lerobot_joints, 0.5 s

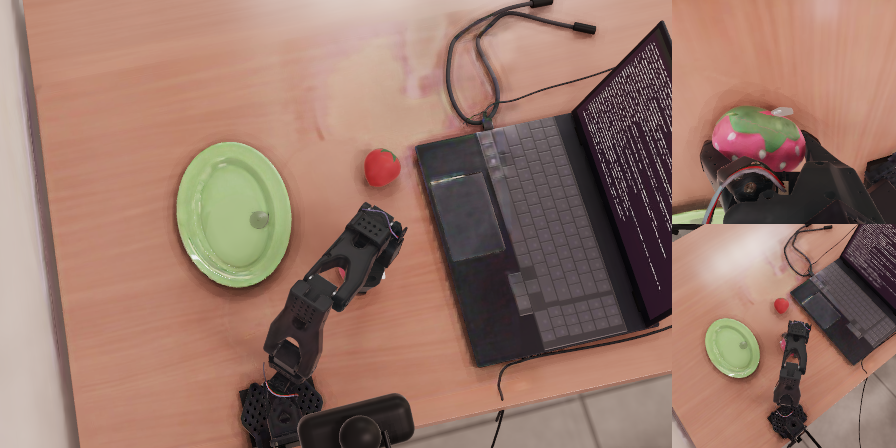R joints 49 24 -3 84 42, 128 -146 17, -17 20 -96, -96 17 20, 72. Camera -308 6 1423, 35 -10 -93, -27 -96 0
{"j1.pos": 49.5, "j2.pos": 23.8, "j3.pos": -2.7, "j4.pos": 83.9, "j5.pos": 41.5, "grip.pos": 62}

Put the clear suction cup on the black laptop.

{"j1.pos": 49.5, "j2.pos": 24.8, "j3.pos": -3.6, "j4.pos": 83.8, "j5.pos": 41.7, "grip.pos": 81}
